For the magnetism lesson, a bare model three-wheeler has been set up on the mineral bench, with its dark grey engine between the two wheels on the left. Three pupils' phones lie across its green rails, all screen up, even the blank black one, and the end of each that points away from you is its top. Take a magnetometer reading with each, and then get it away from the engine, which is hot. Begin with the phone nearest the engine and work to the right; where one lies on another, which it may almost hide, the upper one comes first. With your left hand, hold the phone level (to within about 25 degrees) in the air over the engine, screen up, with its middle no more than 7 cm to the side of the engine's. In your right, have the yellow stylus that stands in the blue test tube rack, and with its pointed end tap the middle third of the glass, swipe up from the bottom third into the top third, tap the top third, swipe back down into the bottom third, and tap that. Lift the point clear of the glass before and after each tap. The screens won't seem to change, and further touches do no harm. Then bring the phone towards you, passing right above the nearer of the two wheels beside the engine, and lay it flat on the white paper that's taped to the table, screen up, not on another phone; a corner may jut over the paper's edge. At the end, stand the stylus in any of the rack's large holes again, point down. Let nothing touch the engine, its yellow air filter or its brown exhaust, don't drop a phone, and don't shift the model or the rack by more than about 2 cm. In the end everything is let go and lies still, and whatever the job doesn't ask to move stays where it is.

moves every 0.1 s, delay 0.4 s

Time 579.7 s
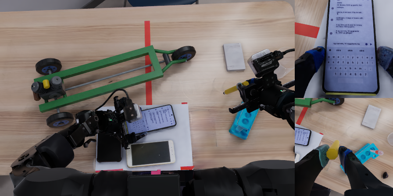C571 R555660312472578556591503541013e596590246 L495721306574564519523502403075e439650261

R518509489494504497490
R510506493497502498490
R507507496498502499490
R506509496498502499490e502507498
R507510496e502508498
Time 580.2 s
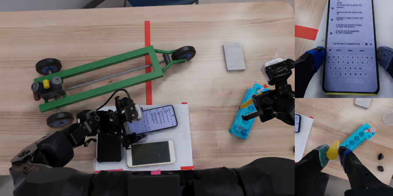C571 R564663306480585549594502535013e595588241 L496721306575564518522501403075e438649263

R505508498499501499490
R505507498
R504507498498501499490
R504508497
R504507497
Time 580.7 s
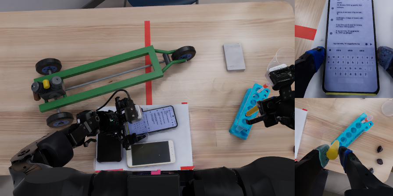C571 R568667303484587546595501531013e595589240 L496721306575564518522501402075e438649263

R503505497
R501503498
R500502498
R500502498
R500502498
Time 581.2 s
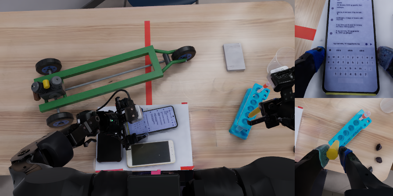C571 R570669303485588546595500530013e596590241 L496721306575564517522501402075e438649263

R500502499
hold
hold
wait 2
R498502499 L500500500500500500514
R497503499 L500500500500500500514
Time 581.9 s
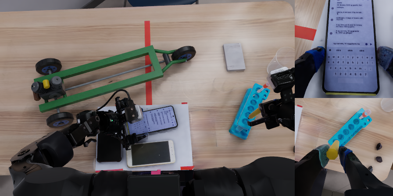C571 R570670303485588545595501530013e596590241 L496721306575564518522501402075e438649263

R496504499 L500493500500500501512
R496504499 L498489498
R497507499 L497478498
R498510499 L496472495
R499512499 L494469494
R501512500 L492469493e477479496
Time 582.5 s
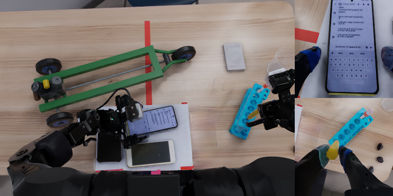C571 R569671302485588545595500530013e596591242 L496718307575563519522502403087e436648262

R501507500 L493484494e485484501
R501506500 L490487495
R502506501 L488485494
R501507500 L487485495
R501504500 L492492497
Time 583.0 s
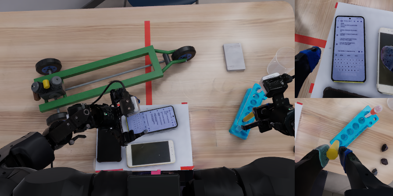C571 R568676302484588545595501531013e597594244 L495704306576562519524501403087e428642259

L493495497
L491495496
L490495497
L492496496
L493497496e494490501
